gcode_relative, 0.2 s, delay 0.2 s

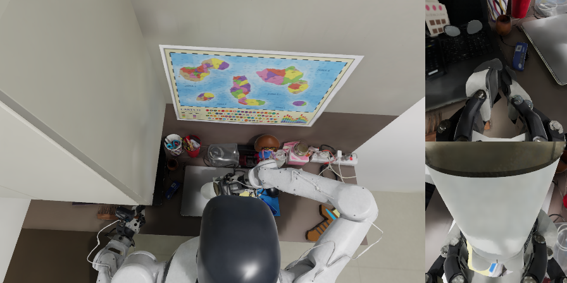R 335 11 166, -16 76 -63, 94 31 13, 76. L 247 342 139, 92 -28 -29, -29 -96 0, 0. Camera 68 41 1277, 41 1 -91, 6 -100 1

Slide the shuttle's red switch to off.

T1 G91 G1 X1.4 Y-4.2 Z0.0 A4.2 B-5.7 C4.2 S35.9
